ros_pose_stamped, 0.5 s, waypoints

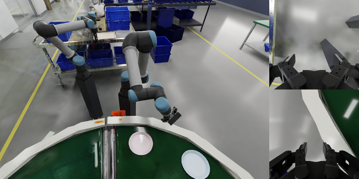R -218 -798 173, 45 -24 -86, -75 42 -51, 37. L 330 306 315, -2 1 -100, -66 -76 0, 85. Camera -831 -809 976, 65 33 -69, 46 -89 1
right_pose: {position: {x: -0.2179, y: -0.7983, z: 0.1729}, orientation: {x: -0.491, y: 0.831, z: -0.225, w: 0.136}}
right_gripper: {position: 0.0372}
left_pose: {position: {x: 0.3302, y: 0.3056, z: 0.3146}, orientation: {x: -0.937, y: 0.350, z: 0.011, w: 0.003}}
left_gripper: {position: 0.0850}

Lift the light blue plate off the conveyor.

right_pose: {position: {x: -0.3885, y: -0.8901, z: 0.1214}, orientation: {x: -0.334, y: 0.883, z: -0.307, w: 0.118}}
right_gripper: {position: 0.0204}
left_pose: {position: {x: 0.3302, y: 0.3056, z: 0.3144}, orientation: {x: -0.937, y: 0.350, z: 0.011, w: 0.003}}
